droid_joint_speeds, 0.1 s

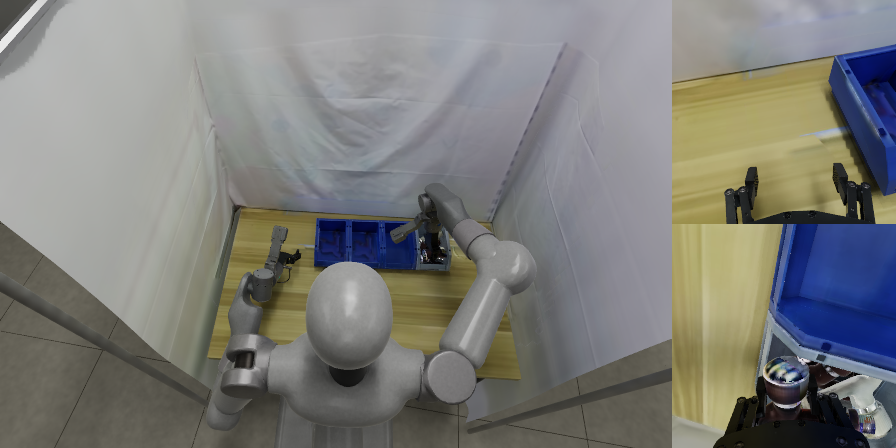R joints 105 29 -135 -61 29 5 78, 493 -294 92, -16 -17 -97, 94 27 -20, 37. L joints 7 20 4 -126 -29 61 10, 458 218 89, 80 -12 -58, -15 -99 0, 70. Camera -190 33 1282, 55 1 -84, 7 -100 3

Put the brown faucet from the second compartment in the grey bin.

[-0.04, 0.00, 0.00, -0.01, -0.01, 0.01, -0.05, 0.67, 0.00, 0.00, 0.00, 0.00, 0.00, 0.00, 0.00, 0.00]
